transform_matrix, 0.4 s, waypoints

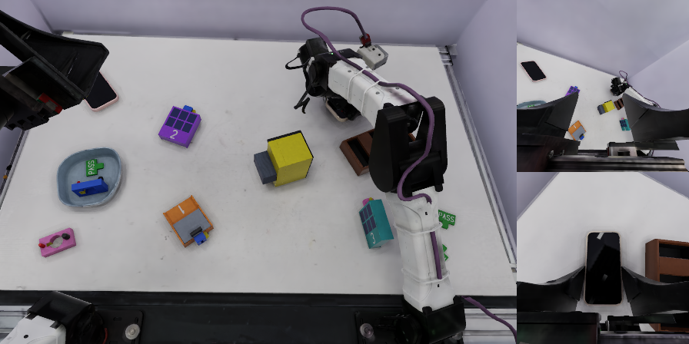R 540 -260 26, 39 -75 -53, -87 -50 6, 75. L 269 214 416, 97 -22 -9, -13 -83 55, 95. Camera -2 8 698, 44 -3 -90, 0 -100 3
right matrix: 0.309 -0.866 0.394 0.540 -0.436 -0.497 -0.751 -0.260 0.845 0.060 -0.531 0.026; gripper: 0.075
left matrix: 0.196 -0.130 0.972 0.269 0.519 -0.827 -0.215 0.214 0.832 0.547 -0.095 0.416; gripper: 0.095

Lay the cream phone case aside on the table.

right matrix: 0.268 -0.858 0.438 0.549 -0.432 -0.513 -0.741 -0.244 0.861 0.010 -0.509 0.040; gripper: 0.034
left matrix: 0.196 -0.130 0.972 0.269 0.519 -0.827 -0.215 0.214 0.832 0.547 -0.094 0.416
